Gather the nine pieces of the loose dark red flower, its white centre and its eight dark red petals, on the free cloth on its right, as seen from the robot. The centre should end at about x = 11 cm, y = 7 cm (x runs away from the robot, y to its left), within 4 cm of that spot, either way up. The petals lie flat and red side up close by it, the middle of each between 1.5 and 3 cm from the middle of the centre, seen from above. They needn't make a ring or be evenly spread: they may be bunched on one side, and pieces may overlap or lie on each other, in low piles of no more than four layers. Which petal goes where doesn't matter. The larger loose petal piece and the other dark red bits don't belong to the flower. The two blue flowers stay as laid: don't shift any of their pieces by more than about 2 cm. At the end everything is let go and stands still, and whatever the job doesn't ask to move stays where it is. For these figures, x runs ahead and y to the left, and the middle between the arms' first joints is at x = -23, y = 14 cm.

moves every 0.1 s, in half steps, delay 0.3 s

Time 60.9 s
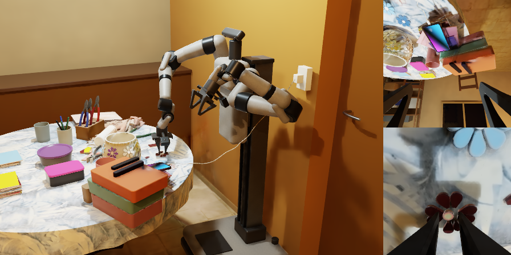C520 R463704708499600500402499478025e474595764 L504624635444580480536501407089e600621630

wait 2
R500488500
R500478500
R500456500500500500530
R497442506502502502530
R490440505500502502518
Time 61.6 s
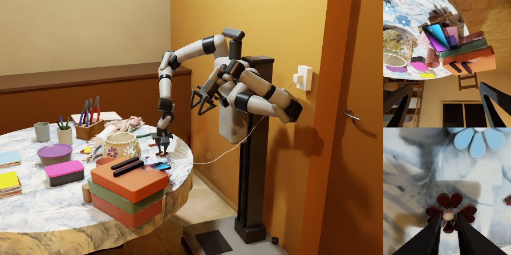C520 R464703707500600500403499477020e474594764 L504624635444580480536501407089e600621630

R490448501
R492468505
R496480502
R498492504
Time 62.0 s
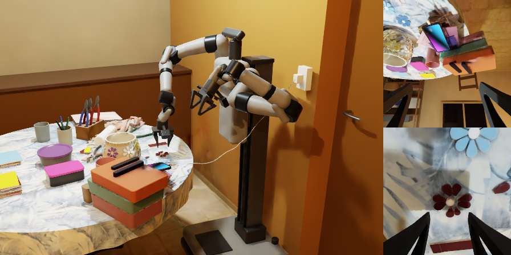C520 R464693707500600500403499477050e475587766 L504624635444580480536501407089e600621630

R498494502
R496496502
R496496502
R496496502
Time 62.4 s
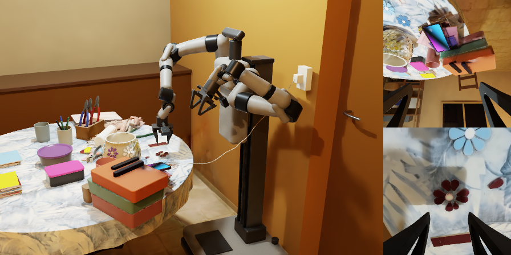C520 R464691708499600500403499477050e476585766 L504624635444580480536501407089e600621630

R496496502
hold
hold
hold
hold
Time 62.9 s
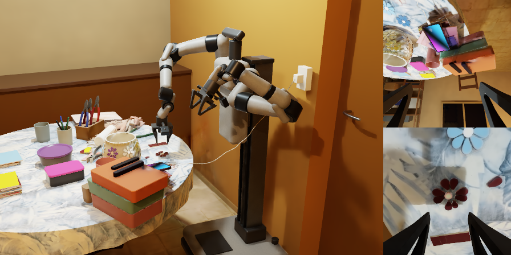C520 R463690708499600500403499478050e476585767 L504624635444580480536501407089e600621630

hold
hold
hold
hold
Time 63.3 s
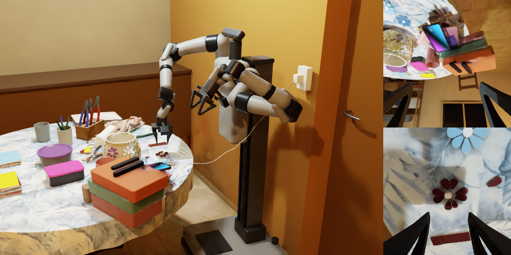C520 R463690708499600500402499478050e476584767 L504624635444580480536501407089e600621630

hold
hold
hold
hold
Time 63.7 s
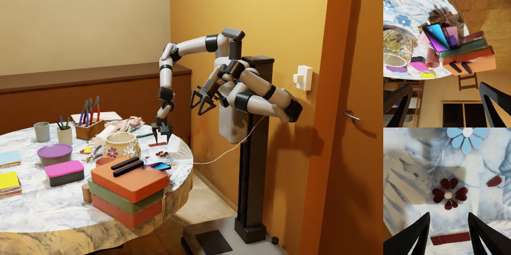C520 R463690708499600500402499478050e476584767 L504624635444580480536501407089e600621630

hold
hold
hold
hold
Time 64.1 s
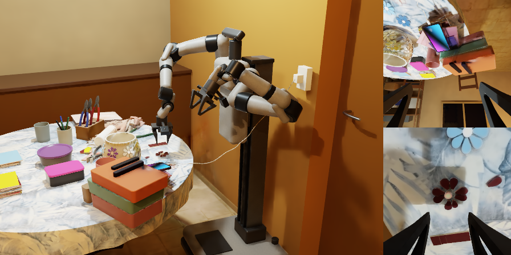C520 R463690708499600500402499478050e476584767 L504624635444580480536501407089e600621630

done
